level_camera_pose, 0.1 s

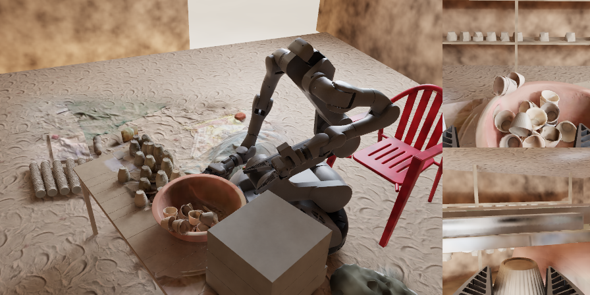R -115 1269 1531, -68 -1 -73, 73 -4 -68, 56. L 126 1051 1289, -89 34 -31, -34 -2 94, 119. Camera 1310, 0 56 83, 100 0 0
R471817633432499427573496432056 L531763572411534469466498594119

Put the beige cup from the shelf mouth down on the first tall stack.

R472811639430499429570478432051
